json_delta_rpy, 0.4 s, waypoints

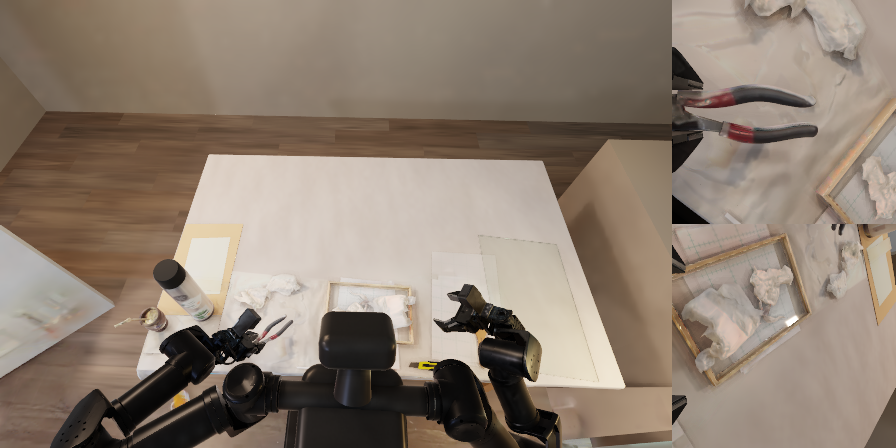R 282 -271 222, 42 60 -68, 85 -53 6, 86. L 194 306 93, 34 -35 -87, -70 -72 2, 32. Camera -113 18 1270, 55 4 -83, 5 -100 -1

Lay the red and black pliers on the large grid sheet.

{"right": {"position": {"x": 21.9, "y": 109.5, "z": -22.5}, "rotation": {"roll": -3.5, "pitch": 3.0, "yaw": 24.4}, "grip": 0.80}, "left": {"position": {"x": 46.4, "y": -109.4, "z": 18.9}, "rotation": {"roll": -0.2, "pitch": -1.1, "yaw": -11.9}, "grip": 0.10}}
